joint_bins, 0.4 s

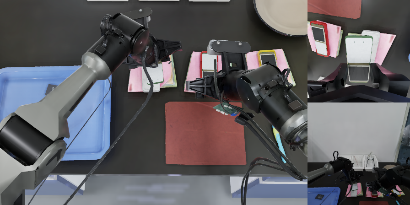R joints 27 87 -64 0 46 27, 324 -132 160, 40 18 -90, -5 98 18, 61. L joints -34 121 -107 -1 61 -41, 414 7 131, 29 -21 -93, -8 97 -24, 41. Camera 5 -2 854, 38 1 -93, 0 -100 -1

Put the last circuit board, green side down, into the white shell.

132 136 127 103 124 127 187 123 152 116 148 130 122 0
